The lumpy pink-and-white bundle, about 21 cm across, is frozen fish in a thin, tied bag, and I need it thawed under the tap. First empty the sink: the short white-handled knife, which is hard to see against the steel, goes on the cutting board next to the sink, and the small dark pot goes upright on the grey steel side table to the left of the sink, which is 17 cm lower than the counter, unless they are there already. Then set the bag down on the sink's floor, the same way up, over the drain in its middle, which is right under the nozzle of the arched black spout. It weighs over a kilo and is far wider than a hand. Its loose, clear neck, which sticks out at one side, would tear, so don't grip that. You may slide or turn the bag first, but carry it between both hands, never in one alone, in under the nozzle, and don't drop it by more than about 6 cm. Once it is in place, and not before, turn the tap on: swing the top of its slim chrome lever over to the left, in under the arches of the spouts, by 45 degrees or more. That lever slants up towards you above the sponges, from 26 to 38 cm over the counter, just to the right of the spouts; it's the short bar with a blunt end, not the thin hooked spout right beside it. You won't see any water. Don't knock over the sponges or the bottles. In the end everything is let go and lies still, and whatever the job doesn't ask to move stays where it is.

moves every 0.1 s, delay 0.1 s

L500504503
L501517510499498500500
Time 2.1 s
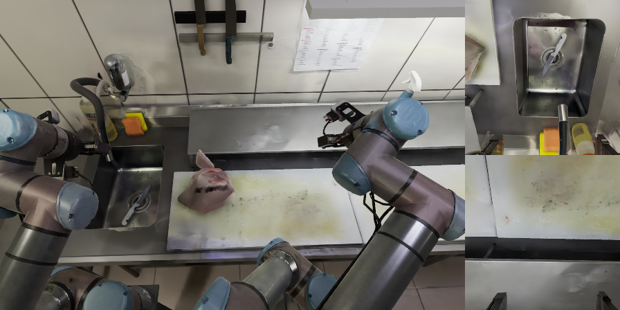C556 R580662372499588548400501497088 L399664366497588547400499496087

L501537520498496500500
L501561530497493500500
L500586537495491500500
L498609538494488500500
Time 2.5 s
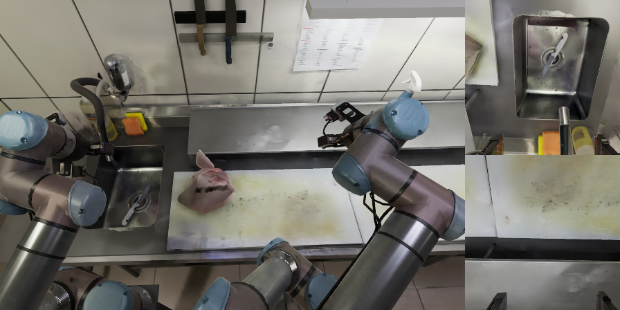C556 R580662372499588548400501497088 L399672370496589546400499493087

L494627533494487500500
L494603522495489500500
L490610513495488501500
L486615501495488501500
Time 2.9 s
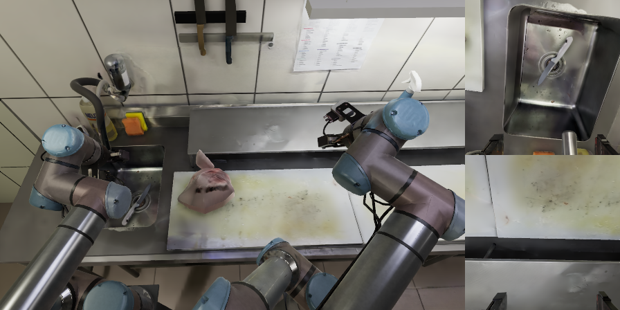C556 R580662372499588548400501497088 L398698379492591541401499483087

L482624491494487501500
L484599488495489501500
L482596479495489501500
L481589472495489501500
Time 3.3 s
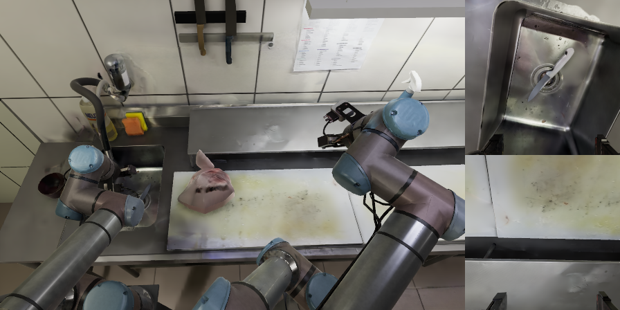C556 R580662372499588548400501497088 L395725378487593536404497474087

L480584467496490501500
L481573466496491501500
L485555471497493501500
L490536480498495500500
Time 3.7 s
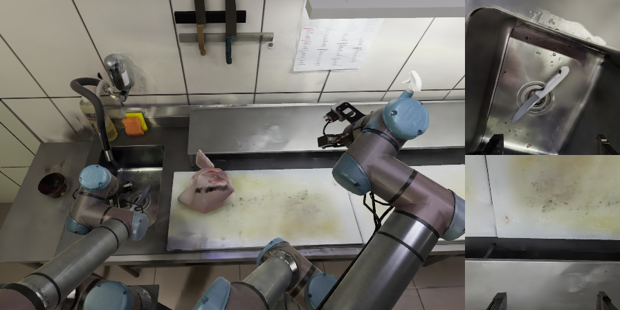C556 R580662372499588548400501497088 L390745371484594531406495466087

L494521488499497500500
L497511494
L498505497
L499502498
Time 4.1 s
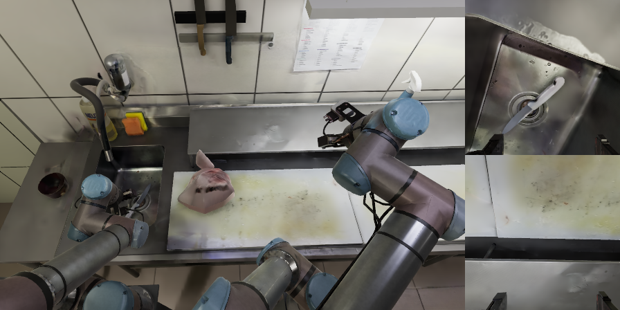C556 R580662372499588548400501497088 L389752368483594529407494463087

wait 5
L500501502500501500500
L500505505498504501500
L500511509496508501500
L500520515493513501500
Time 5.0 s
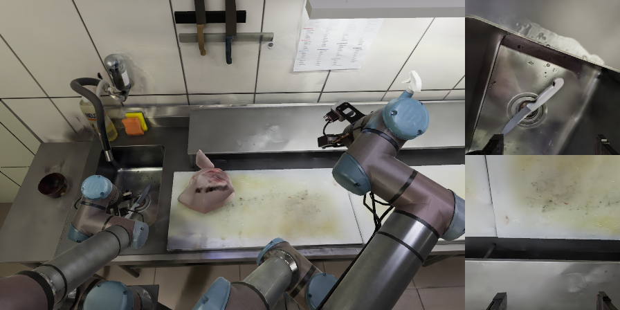C556 R580662372499588548400501497088 L388753367483594529407494464087

L499528520491518501500
L497538524489523500500
L495548527488527499500
L493558528487530499500
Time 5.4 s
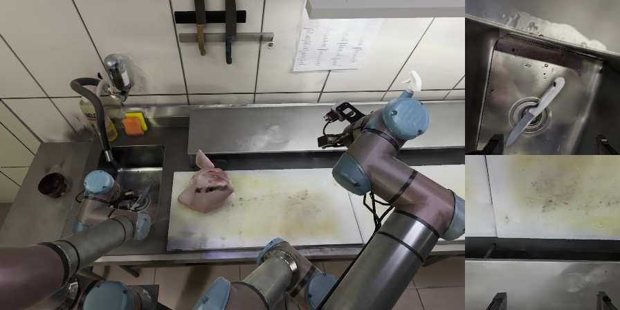C556 R580662372499588548400501497088 L388759371485596524403491477087

L491566527487532498500
L489573525488533497500
L487577521489533495500
L486578517490532495500
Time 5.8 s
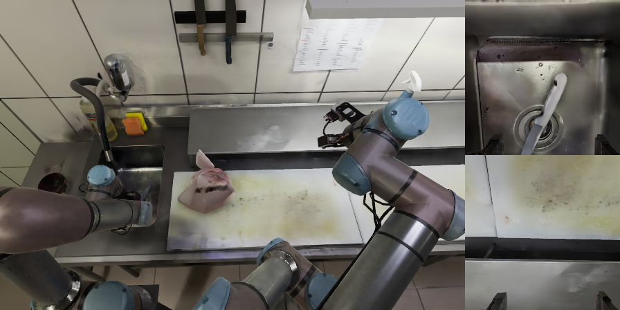C556 R580662372499588548400501497088 L386774378492598517400491504087

L486575512492529494500
L487569508494526494500
L490559505495521495500
L492544503497516496500
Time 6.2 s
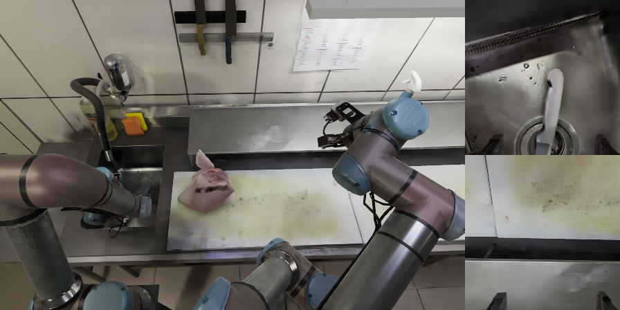C556 R580662372499588548400501497088 L382791381500599510404497529087

L495529502498510497500
L497517501499506498500
L499509501499503499500
L500505501
